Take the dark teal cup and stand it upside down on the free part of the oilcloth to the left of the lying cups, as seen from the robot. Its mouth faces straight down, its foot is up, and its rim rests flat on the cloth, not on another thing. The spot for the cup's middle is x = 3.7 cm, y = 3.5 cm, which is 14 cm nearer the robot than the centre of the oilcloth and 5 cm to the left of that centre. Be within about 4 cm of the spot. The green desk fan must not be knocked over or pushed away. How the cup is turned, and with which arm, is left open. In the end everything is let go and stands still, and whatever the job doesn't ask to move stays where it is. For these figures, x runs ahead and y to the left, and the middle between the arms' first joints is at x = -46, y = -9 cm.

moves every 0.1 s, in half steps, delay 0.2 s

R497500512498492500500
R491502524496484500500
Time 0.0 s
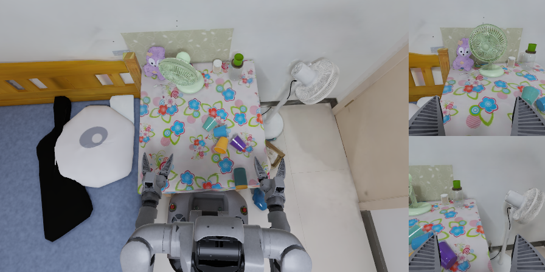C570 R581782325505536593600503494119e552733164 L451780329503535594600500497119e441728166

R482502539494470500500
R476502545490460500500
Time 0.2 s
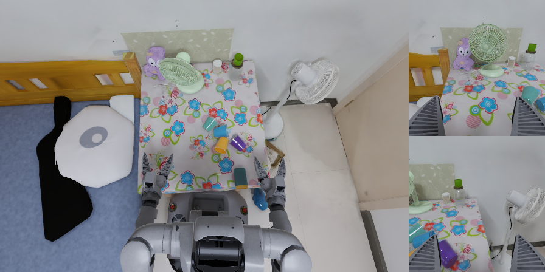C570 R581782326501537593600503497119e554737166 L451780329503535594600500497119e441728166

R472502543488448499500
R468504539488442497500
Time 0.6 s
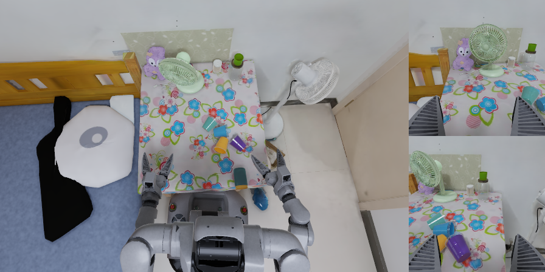C570 R576784333474545586596504528119e574756180 L451780329503535594600500497119e441728166

R477512517490440490500e661488611
R481514513489440488500
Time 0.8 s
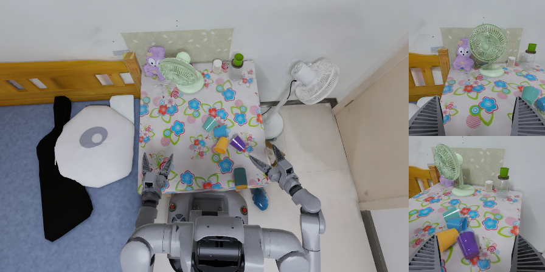C570 R572786335457549576588504547119e591761190 L451780329503535594600500497119e441728166

R482512509491438486495
R480512507493438484495
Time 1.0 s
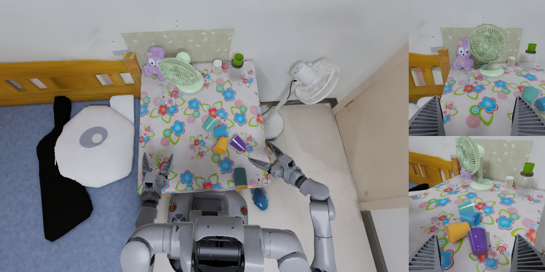C570 R570788335444553563576504565119e606760201 L451780329503535594600500497119e441728166

R484512505495440484500
R488512505497440484500
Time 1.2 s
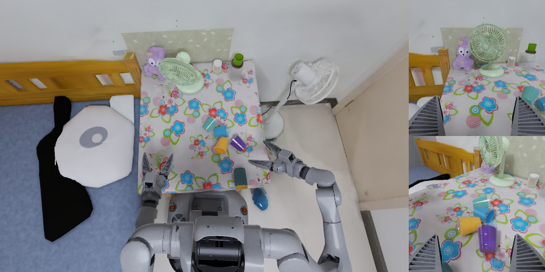C570 R567790335433557547560505580115e617756212 L451780329503535594600500497119e441728166

R494512504499442482500e571410619
R496506508503442482500e560406621
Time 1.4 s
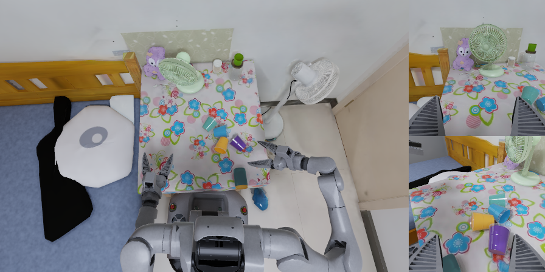C570 R564793333427561530542505591114e625751224 L451780329503535594600500497119e441728166

R500504506505448482500
R505488520509454484500
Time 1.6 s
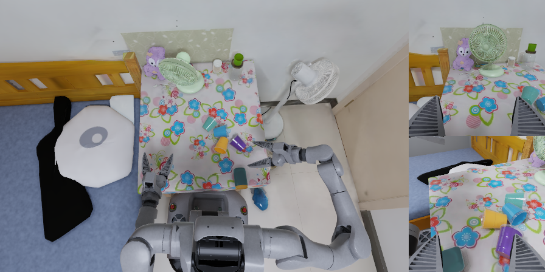C570 R561796331425565513522506597114e631744235 L451780329503535594600500497119e441728166

R501486524511460487500
R501480530512466491500
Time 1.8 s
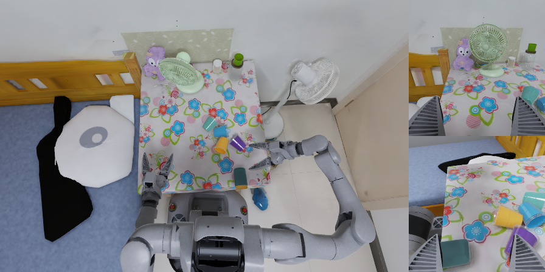C570 R560799329428569498504507600114e633739245 L451780329503535594600500497119e441728166

R503476530512470491500
R499476528514468491500
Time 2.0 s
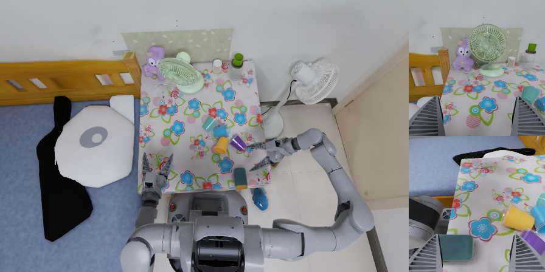C570 R560801327431571488490507599114e634736253 L451780329503535594600500497119e441728166

R497476526514464491496
R495478528516462491500e494434580
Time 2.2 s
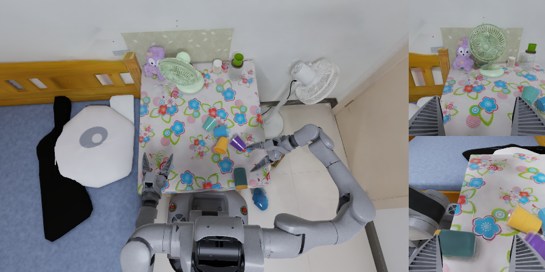C570 R559803326434573482481507598114e634731259 L451780329503535594600500497119e441728166

R493486524518452489500e482428595
R489490523519442487500e471424607
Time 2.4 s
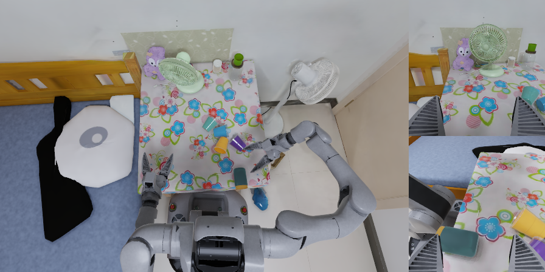C570 R559803325438574475471507595111e634727265 L451780329503535594600500497119e441728166

R487494521521436487500e459428612
R483496521522434489500
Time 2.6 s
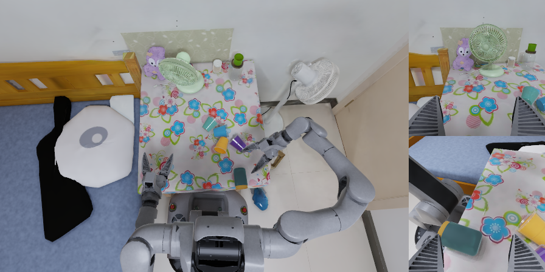C570 R558805324444576467457507590110e632721273 L451780329503535594600500497119e441728166

R482508507518436491500
R483522489514436489500
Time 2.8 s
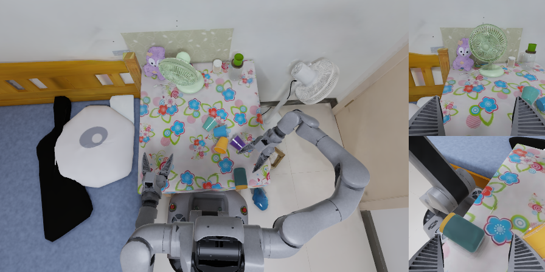C570 R557806324456581461438504579110e628715283 L451780329503535594600500497119e441728166

R485528483516438491500
R485528483516438493500
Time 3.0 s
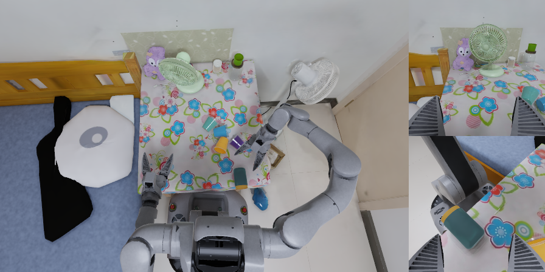C570 R556807324467584457423502563110e623713291 L451780329503535594600500497119e441728166

R485532479514438495495e452486546
R483536477514436497495e452482544
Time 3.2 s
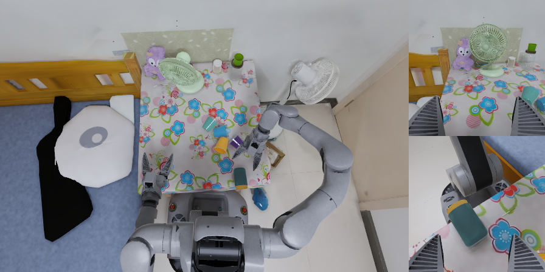C570 R555810323480588456411502546110e619712296 L451780329503535594600500497119e441728166

R489528484514444497500
R491524484512454499500
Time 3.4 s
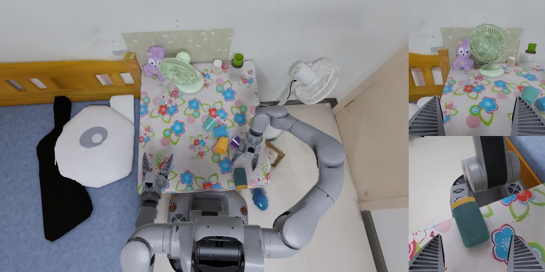C570 R554814320490590457403502526106e614711300 L451780329503535594600500497119e441728166

R495520488506470500500
R496516490504480502500e481478517
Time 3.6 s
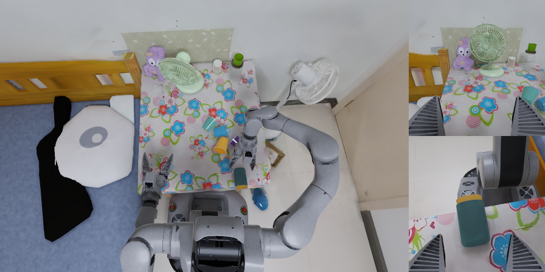C570 R553816320497592460401502511104e611710303 L451780329503535594600500497119e441728166

R498510496502490500500e487474513
R500496506
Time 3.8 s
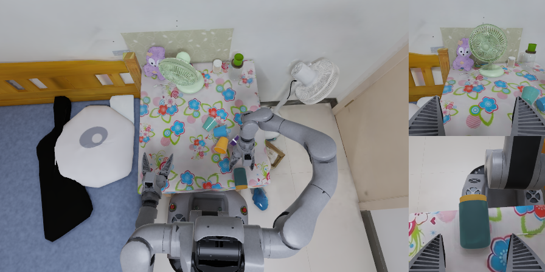C570 R552819318502593462400502499104e609710305 L451780329503535594600500497119e441728166

R498496504
hold
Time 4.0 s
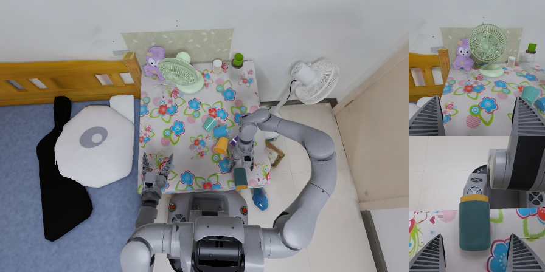C570 R552820317503593463400502496104e608708306 L451780329503535594600500497119e441728166

hold
R502514494
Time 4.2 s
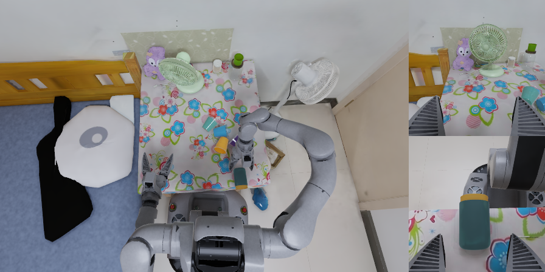C570 R552820318504593463400502495104e608708306 L451780329503535594600500497119e441728166

R503530488500498502500
R507550484500498502494
R507558478500498500494e496512500
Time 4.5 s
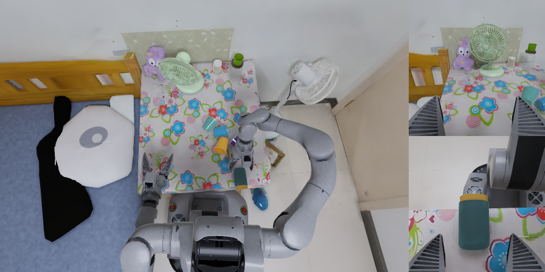C570 R552821317503593463400502495104e608708306 L451780329503535594600500497119e441728166

R505552480500498500495e492506504
R504538492
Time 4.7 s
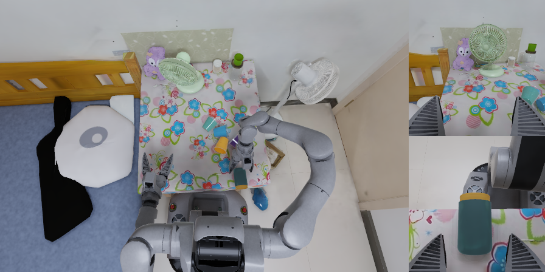C570 R553825316503593464400501494102e608710305 L451780329503535594600500497119e441728166

R502526498502500500494
R504522496500500498492
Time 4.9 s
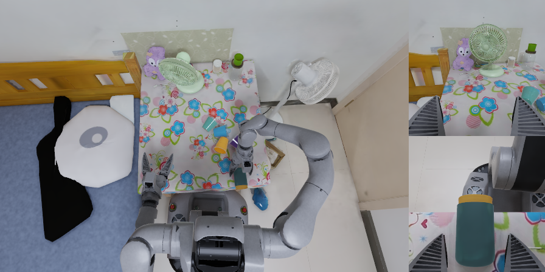C570 R553831313503593463400500493097e607711306 L451780329503535594600500497119e441728166

R502512498500500498488
R502508500500500500488
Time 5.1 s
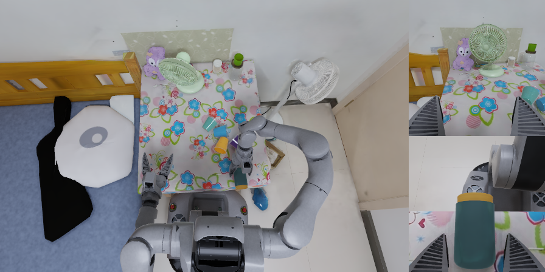C570 R553832313503593463400500493094e607712306 L451780329503535594600500497119e441728166

R504506500502502500488
R504504500502500500488
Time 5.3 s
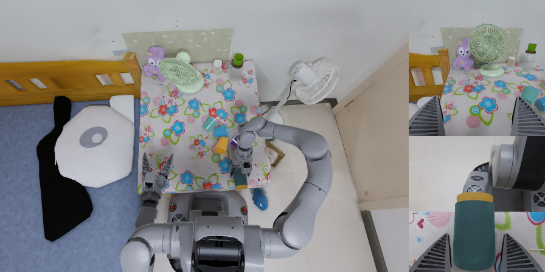C570 R553833313503593463400501493084e607712306 L451780329503535594600500497119e441728166

R504502502500500498488
R504502504500500498488
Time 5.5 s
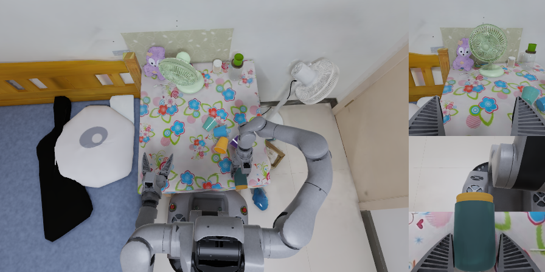C570 R553834313503593463400500493074e607712306 L451780329503535594600500497119e441728166

R502502500500500500488
R502502498500500500494
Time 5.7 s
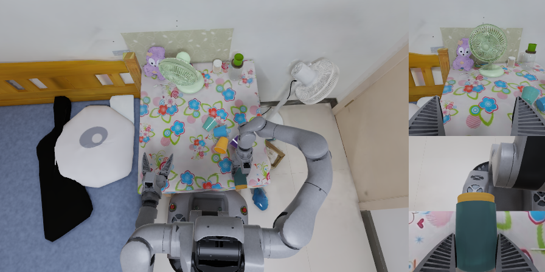C570 R553834313503593464400501494066e607712306 L451780329503535594600500497119e441728166

R502502496500500500494
R502502498500500500494
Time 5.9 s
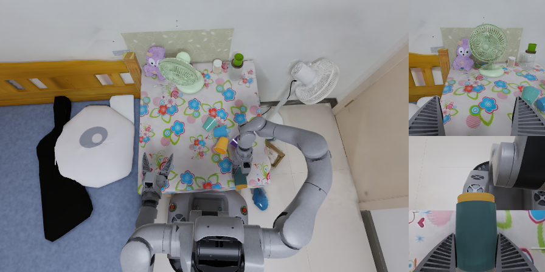C570 R553834313503593464400501494066e607712306 L451780329503535594600500497119e441728166

R502502500500500500504
hold
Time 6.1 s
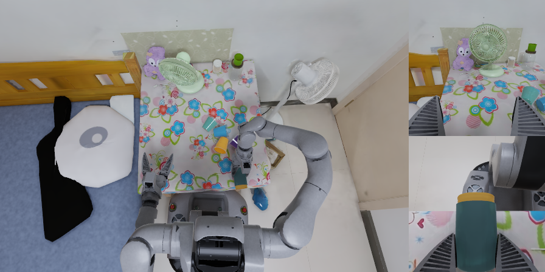C570 R553834313503593463400501494066e607712306 L451780329503535594600500497119e441728166

hold
R498484502504500500500
R496466504508498500500
R487434515516496501500
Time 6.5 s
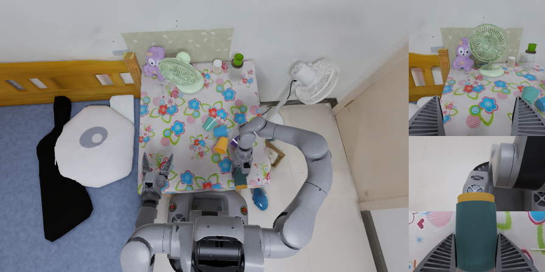C570 R553834313503593463400501494066e607712306 L451780329503535594600500497119e441728166

R479414523522496503500
R460402540534492504500
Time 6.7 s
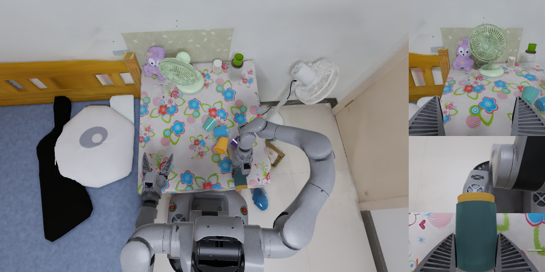C570 R552829312503594466400501492066e609708305 L451780329503535594600500497119e441728166

R444398553544490504500
R429406561548490508500
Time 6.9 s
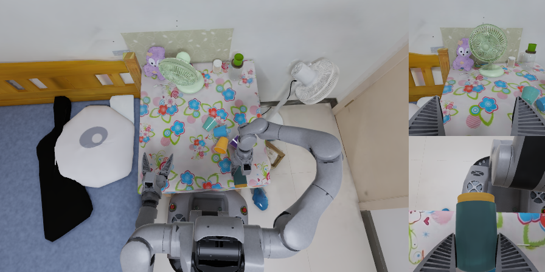C570 R551823313503596471400501491066e612704303 L451780329503535594600500497119e441728166

R421418566550488508500
R413436568550488510500e484448507
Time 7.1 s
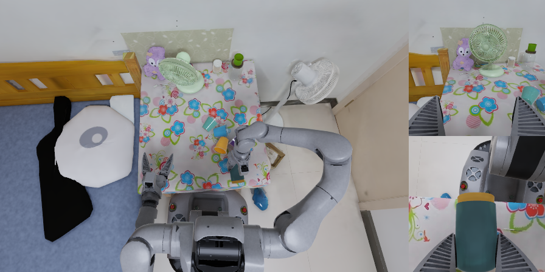C570 R544812320502599490401501486066e614695302 L451780329503535594600500497119e441728166

R407448566553488512500e475460515
R405462568553486512500
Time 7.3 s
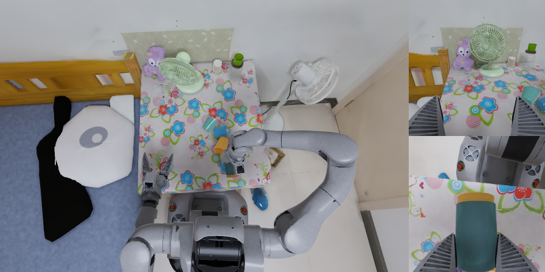C570 R536805327499600508402501482066e614690301 L451780329503535594600500497119e441728166

R403472564551486514500
R403488560549486514500
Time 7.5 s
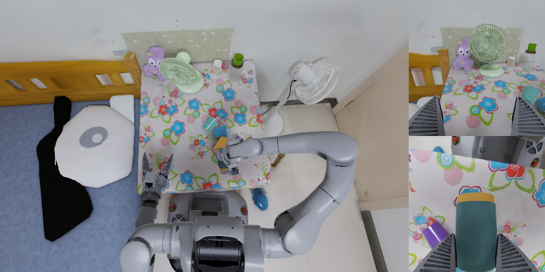C570 R527800335494596527402500478066e611687303 L451780329503535594600500497119e441728166

R404502554547488516500
R404518550545488518500
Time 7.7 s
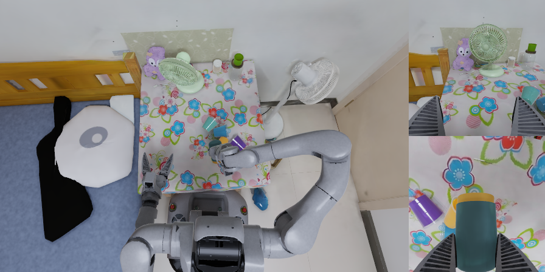C570 R517797343488589544404501473066e607688306 L451780329503535594600500497119e441728166

R406528548543488518500e422562540
R410544546543488518500e413580534
